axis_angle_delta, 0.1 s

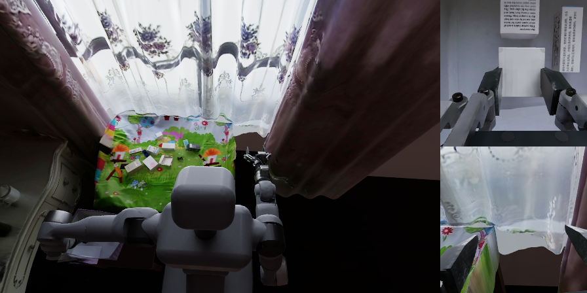R 546 -224 387, 96 12 -25, 12 -99 2, 88. L 68 706 58, 34 -3 -94, -7 -100 0, 35. Camera -173 -36 1621, 50 1 -87, 6 -100 2

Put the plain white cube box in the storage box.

left position: -0.3 0.3 -1.1; rotation: 0.77 0.62 -0.14 0.3; gripper: 0.0
